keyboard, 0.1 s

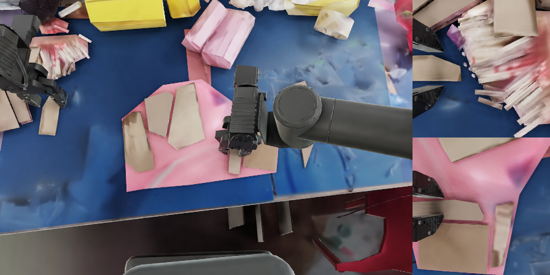R 84 833 225, -1 100 0, 99 1 -12, 27. L -380 840 350, 0 100 0, 100 0 -3, 54. Camera 854, 1 96 29, 100 -1 0

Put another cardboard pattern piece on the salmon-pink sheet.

R> f1 x11 L> a1 x1
